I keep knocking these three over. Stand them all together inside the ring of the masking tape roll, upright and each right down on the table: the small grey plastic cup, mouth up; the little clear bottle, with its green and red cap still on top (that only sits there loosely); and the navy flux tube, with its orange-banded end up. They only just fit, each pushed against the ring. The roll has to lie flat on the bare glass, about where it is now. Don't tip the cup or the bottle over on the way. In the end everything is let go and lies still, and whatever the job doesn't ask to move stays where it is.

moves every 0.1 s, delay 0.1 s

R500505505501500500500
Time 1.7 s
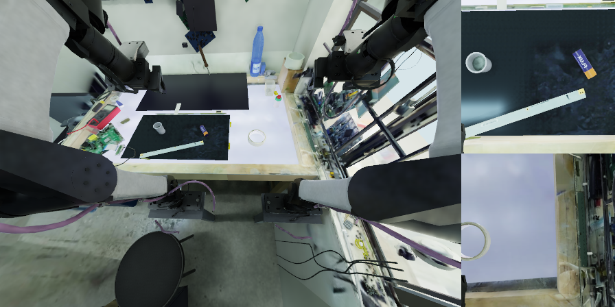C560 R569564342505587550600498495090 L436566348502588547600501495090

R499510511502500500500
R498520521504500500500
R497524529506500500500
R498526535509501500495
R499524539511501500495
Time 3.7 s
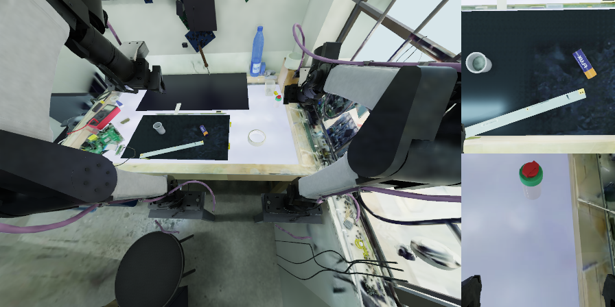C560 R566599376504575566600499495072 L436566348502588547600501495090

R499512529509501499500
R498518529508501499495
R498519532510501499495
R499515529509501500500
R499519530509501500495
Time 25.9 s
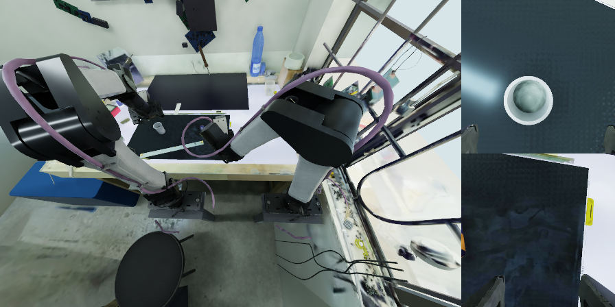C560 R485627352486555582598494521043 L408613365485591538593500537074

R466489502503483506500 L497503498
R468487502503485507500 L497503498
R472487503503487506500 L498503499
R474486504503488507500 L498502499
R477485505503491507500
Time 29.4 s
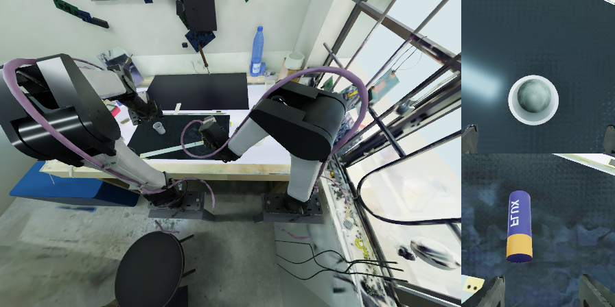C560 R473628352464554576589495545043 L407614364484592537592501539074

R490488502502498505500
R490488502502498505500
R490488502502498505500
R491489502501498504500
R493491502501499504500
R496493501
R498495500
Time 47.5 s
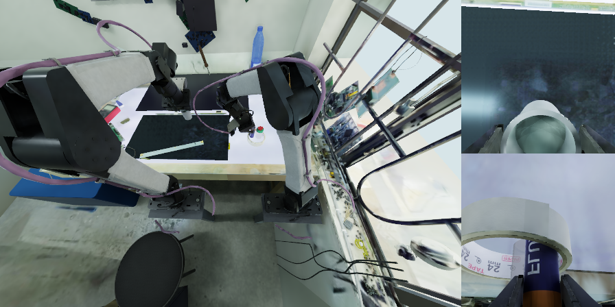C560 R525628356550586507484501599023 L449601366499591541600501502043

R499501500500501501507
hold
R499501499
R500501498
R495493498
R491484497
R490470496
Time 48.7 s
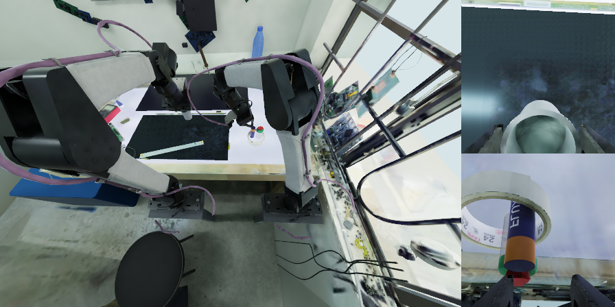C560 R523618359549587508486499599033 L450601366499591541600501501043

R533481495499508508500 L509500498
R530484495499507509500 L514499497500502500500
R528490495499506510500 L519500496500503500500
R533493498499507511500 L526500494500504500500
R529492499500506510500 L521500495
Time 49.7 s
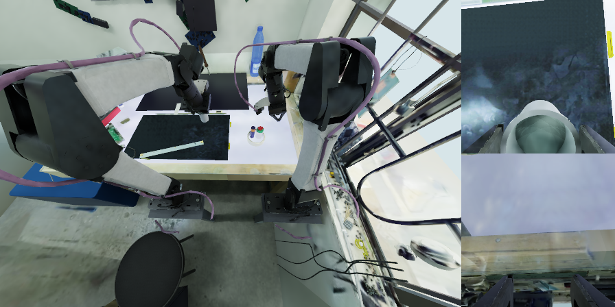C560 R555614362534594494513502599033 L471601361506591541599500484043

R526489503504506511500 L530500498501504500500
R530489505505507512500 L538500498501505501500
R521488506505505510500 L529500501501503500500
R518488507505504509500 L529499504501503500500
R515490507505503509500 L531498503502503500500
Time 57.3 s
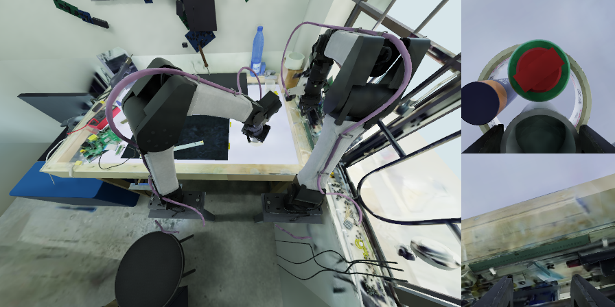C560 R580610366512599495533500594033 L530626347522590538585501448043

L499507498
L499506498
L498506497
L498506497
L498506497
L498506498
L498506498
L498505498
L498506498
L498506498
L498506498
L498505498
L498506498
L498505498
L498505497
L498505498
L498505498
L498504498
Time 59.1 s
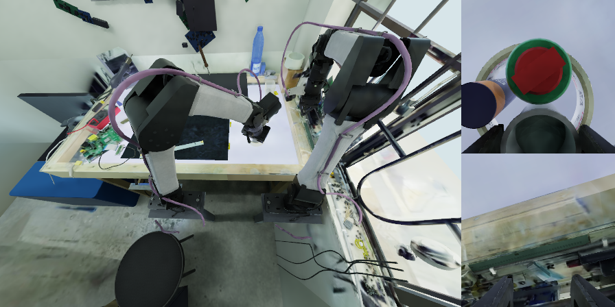C560 R580610366512599495533500594033 L530627347522590538585501448043

L498504498
L498504498
L498504498
L498504498
L499504498
L499504498
L499503499
L499502499
L500501499
hold
L500501499500501500514
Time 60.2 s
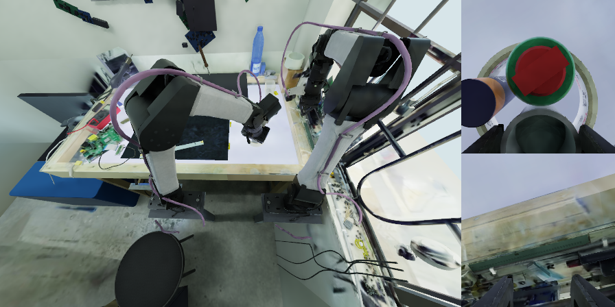C560 R580610366512599495533500594033 L529628347522590537585501448043

L500501499500501500511
L500501499500501500505
hold
hold
hold
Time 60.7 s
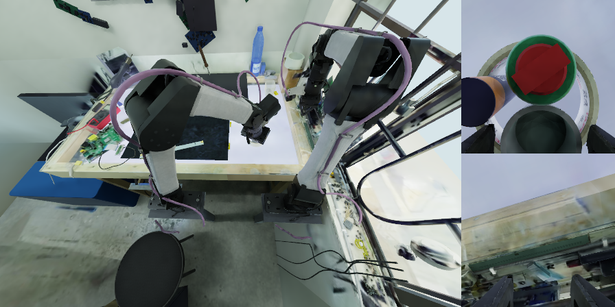C560 R580610366512599495533500594033 L529628347522590537585501448054

hold
L499493497499501501500
L497487494
L496476493498500501500
L496464493
L499452496
L501445498
L501457499
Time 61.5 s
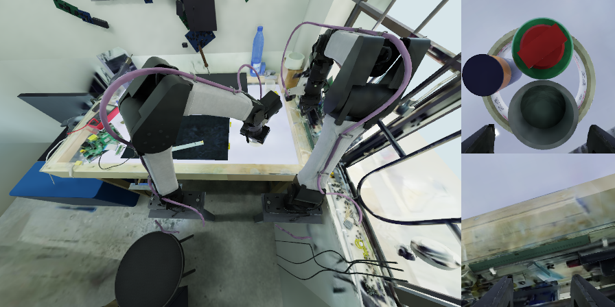C560 R580610366512599495533500594033 L528623345519592535585503447054

L499472498
L497485497
L498488498
L501486499
L501486500
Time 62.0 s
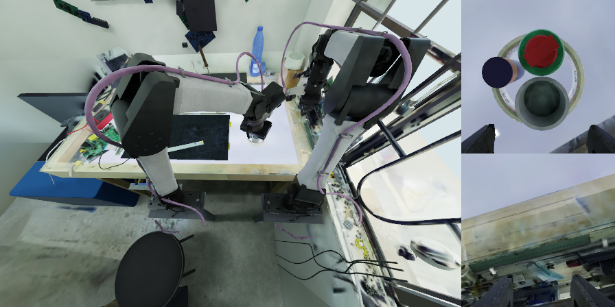C560 R580610366512599495533500594033 L527617344519592535585503447054

L502486500
L502486501
L502485501
L502485501
L502485501
L502485501
L502485501
L503486501
L503486502
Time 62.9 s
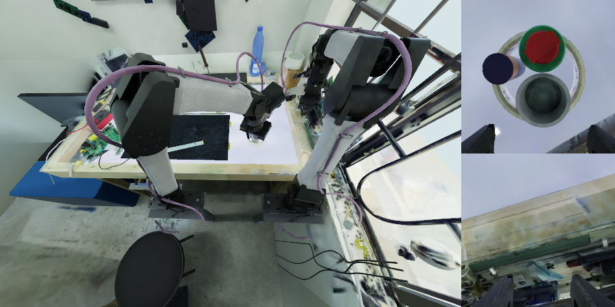C560 R580610366512599495533500594033 L527618344518592534585503447054

L503485502
L503485502
L503485502
L503485502
L503485502
L503487502
L502492501
hold
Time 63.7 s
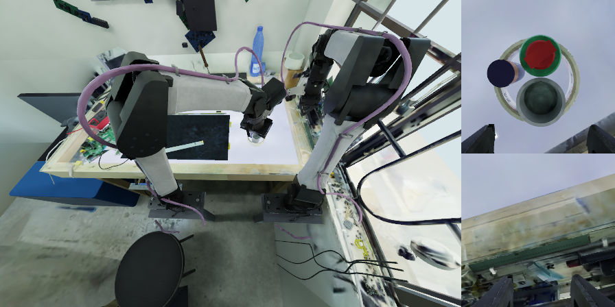C560 R580610366512599495533500594033 L528614344521591536585501447054

L499503499
L500503499
L500502500
L500502500
L500502500
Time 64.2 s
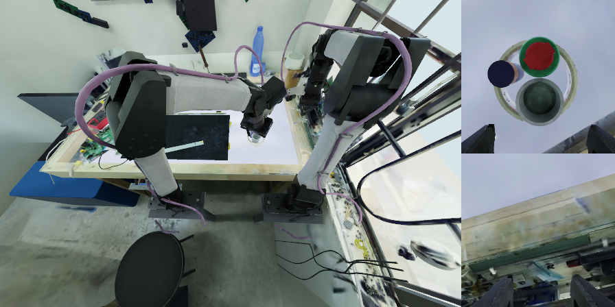C560 R580610366512599495533500594033 L528613344521591536585501448054

L500502500
L500502500
L500502500
L500502500
L500502500
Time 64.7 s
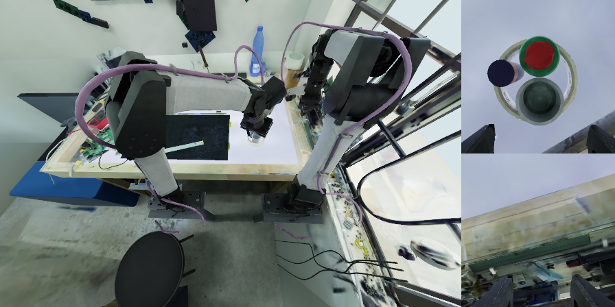C560 R580610366512599495533500594033 L528613344521591536585501447054

L500502500
L500502500
hold
L500502500
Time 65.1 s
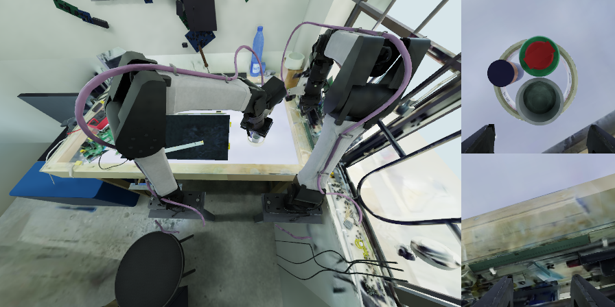C560 R580610366512599495533500594033 L528613344521591536585501447054

done
